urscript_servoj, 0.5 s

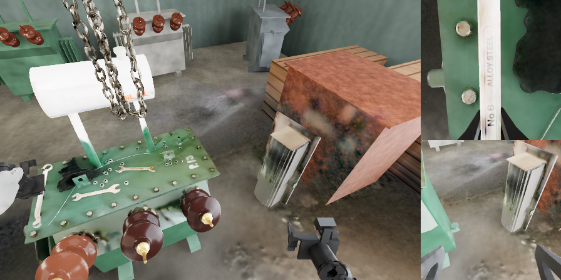R joints 32 -2 -2 125 -4 -26 1, 440 -235 140, 92 2 -39, 1 -100 -2, 89. L joints 29 55 -30 -47 64 53 -1, 613 725 48, 32 13 -94, 37 -93 -1, 17. Torso joints -275. Base. Camera 158 59 775, 72 -1 -69, 0 -100 1
servoj([0.5503, -0.0430, -0.0366, 2.1821, -0.0642, -0.4616, 0.0194]) # right
rq_move(3) # right
servoj([0.5122, 0.9576, -0.5198, -0.8278, 1.1237, 0.9285, -0.0127]) # left
rq_move(207) # left
set_torso([-0.275])
set_base([0.000, 0.000, 0.0000])

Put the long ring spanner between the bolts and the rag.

servoj([0.5639, 0.9118, -0.5858, -0.7419, 1.1555, 0.8942, -0.0258]) # left
rq_move(255) # left
set_base([0.000, 0.000, -0.0004])
